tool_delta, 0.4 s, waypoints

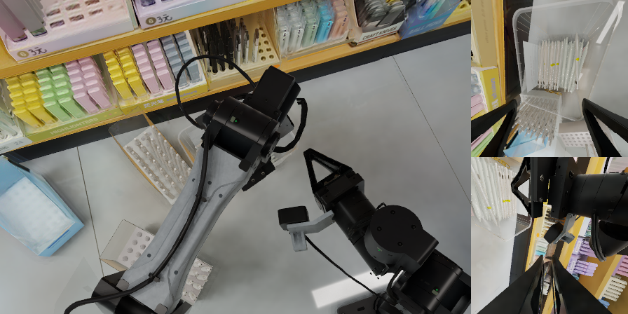R 123 561 179, -47 24 85, -30 -95 11, 15. L -7 631 228, -15 94 31, 55 34 -76, 98. Camera 792, 0 95 31, 100 0 0

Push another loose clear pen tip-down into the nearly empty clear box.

R490514490487493507499 L527500522505504507501
